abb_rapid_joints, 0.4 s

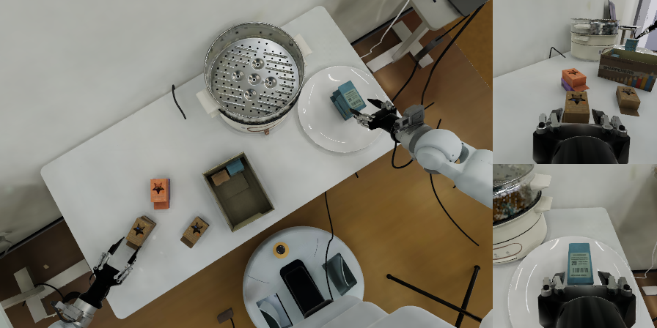R joints -79 24 22 106 76 -24 23, 488 -430 120, 71 -4 -71, -5 -100 1, 63. L joints 21 -34 46 -30 -75 -36 75, 489 429 69, 48 -78 -41, -85 -52 -1, 59. Camera 406 39 1059, 11 -6 -99, -52 -86 -1
T_ROB_R: MoveAbsJ [-78.5,24.2,21.8,105.6,75.7,-23.7,22.6], vmax, fine, tool0;
T_ROB_R: g_MoveTo 63.2;
T_ROB_L: MoveAbsJ [21.5,-34.0,46.5,-30.5,-74.9,-35.9,74.9], vmax, fine, tool0;
T_ROB_L: g_MoveTo 59.3;

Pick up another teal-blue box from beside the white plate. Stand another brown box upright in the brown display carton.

T_ROB_R: MoveAbsJ [-75.1,24.1,17.2,104.1,75.8,-22.2,22.9], vmax, fine, tool0;
T_ROB_R: g_MoveTo 58.0;
T_ROB_L: MoveAbsJ [22.3,-35.6,43.7,-29.0,-72.3,-35.6,75.2], vmax, fine, tool0;
T_ROB_L: g_MoveTo 58.1;
